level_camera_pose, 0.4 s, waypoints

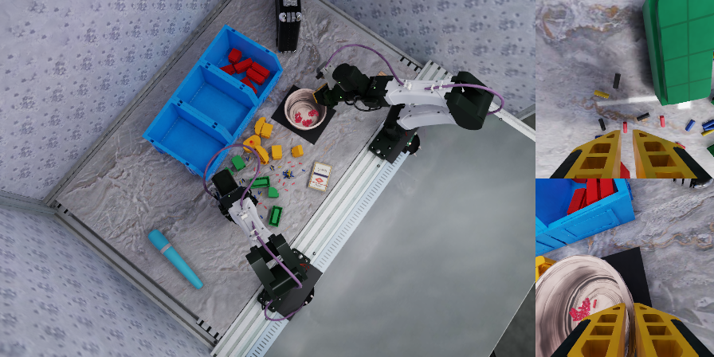R 170 1225 529, -65 72 27, 63 30 72, 6. L -78 1265 150, -1 100 3, 67 -2 74, 10. Camera 1290, 1 98 20, 100 -1 0
R542806382435572527563530572006 L480816288499600503567498574010

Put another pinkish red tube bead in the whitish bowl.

R542806382436572527563530572002 L481820286502600498567500574009
